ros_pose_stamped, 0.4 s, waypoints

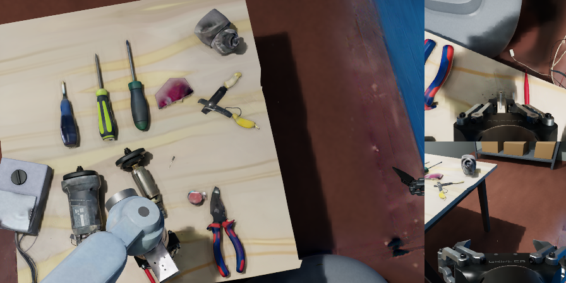R 291 -327 93, 77 23 -60, 25 -97 -4, 103. L 292 232 13, -17 -3 -98, -15 99 0, 13. Camera 207 160 1242, 23 -10 -97, -39 -92 0
right_pose: {position: {x: 0.2911, y: -0.3274, z: 0.0934}, orientation: {x: -0.889, y: -0.105, z: -0.439, w: 0.075}}
right_gripper: {position: 0.1034}
left_pose: {position: {x: 0.2917, y: 0.2319, z: 0.0127}, orientation: {x: 0.073, y: -0.993, z: 0.007, w: 0.088}}
left_gripper: {position: 0.0134}

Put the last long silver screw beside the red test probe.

left_pose: {position: {x: 0.3034, y: 0.2335, z: 0.0708}, orientation: {x: 0.073, y: -0.993, z: 0.007, w: 0.088}}
left_gripper: {position: 0.0132}
